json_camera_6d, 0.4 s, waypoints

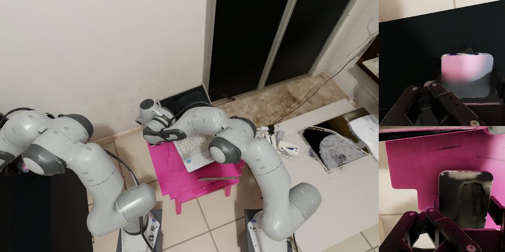R -195 79 1373, 1 54 84, 32 80 -51, 67. L -818 201 1143, 2 53 85, 17 83 -52, 65. Camera 1388, -2 -53 -85
{"right": {"position": [-0.195, 0.079, 1.373], "rotation": [0.946, -0.281, 0.164, 0.325, 0.796, -0.511], "gripper": 0.067}, "left": {"position": [-0.818, 0.201, 1.143], "rotation": [0.984, -0.159, 0.074, 0.174, 0.834, -0.523], "gripper": 0.065}}

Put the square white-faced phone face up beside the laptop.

{"right": {"position": [-0.196, 0.084, 1.382], "rotation": [0.946, -0.285, 0.157, 0.325, 0.797, -0.509], "gripper": 0.080}, "left": {"position": [-0.818, 0.201, 1.143], "rotation": [0.984, -0.159, 0.074, 0.174, 0.834, -0.523], "gripper": 0.024}}
